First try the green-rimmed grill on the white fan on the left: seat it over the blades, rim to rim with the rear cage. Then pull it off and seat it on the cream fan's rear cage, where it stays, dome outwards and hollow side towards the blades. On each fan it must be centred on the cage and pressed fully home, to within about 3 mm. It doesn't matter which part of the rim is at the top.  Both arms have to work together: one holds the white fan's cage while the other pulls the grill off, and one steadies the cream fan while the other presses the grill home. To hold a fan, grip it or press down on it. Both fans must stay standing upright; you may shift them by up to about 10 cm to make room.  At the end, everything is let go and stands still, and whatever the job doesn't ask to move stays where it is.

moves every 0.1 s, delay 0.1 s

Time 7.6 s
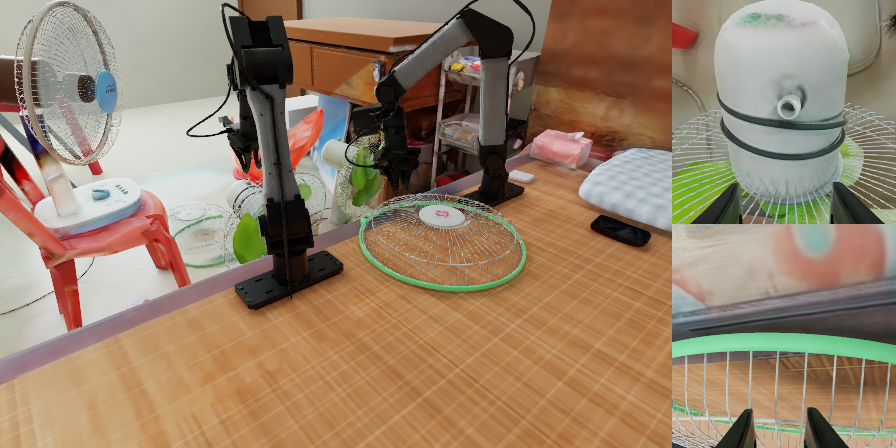C529 R543603480507580441595512529023 L448599503488599511569500573038

R502502498500499499500 L495507505503500503500
R503504495500497497500 L491514509505500506500
R504507492499496496500 L491521509505500506500
R505509491499496495500 L492523507503500504500
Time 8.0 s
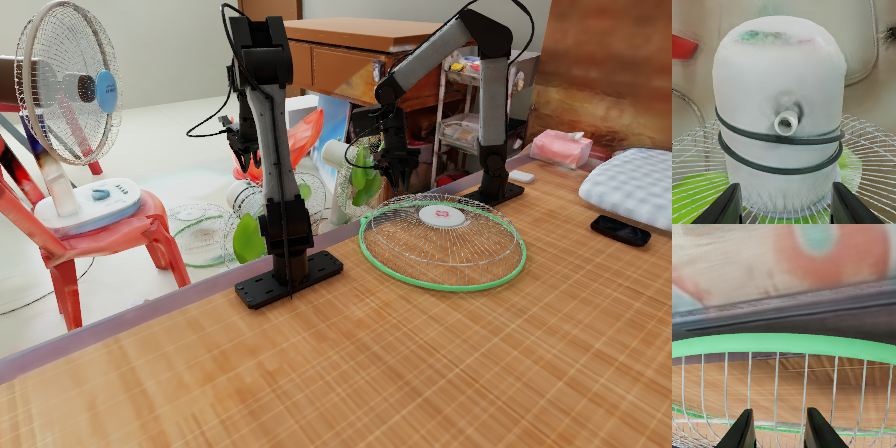C529 R543604479510580441595511531023 L447601505484598514568500573038

R506508492499496495500 L494521507502500503500
R505508493499496495500 L495522505
R504507494500497496500 L496525501
R504507495500497496500 L498527499
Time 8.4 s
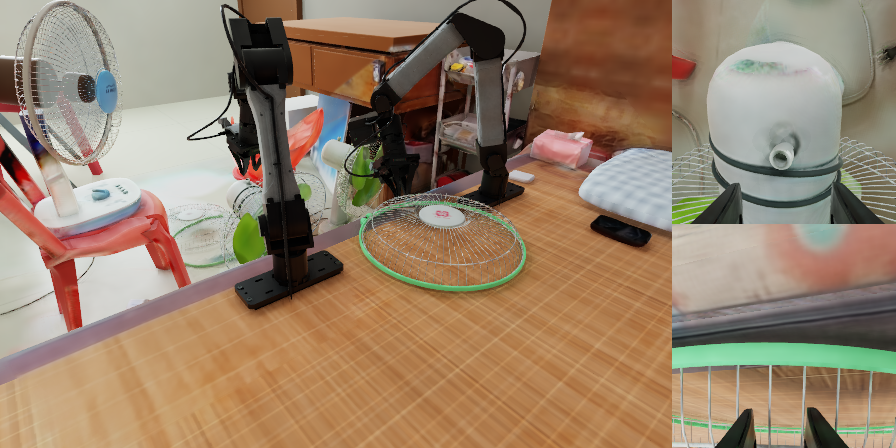C529 R544607476517579441594506534023 L445603508481596519568499573038

R504507496500498496500 L498525497497501499500
R503508497500498495500 L499522497497501499500
R502506498500499497500 L500520496497501499500
R502505498500499497495 L501518496497501499500
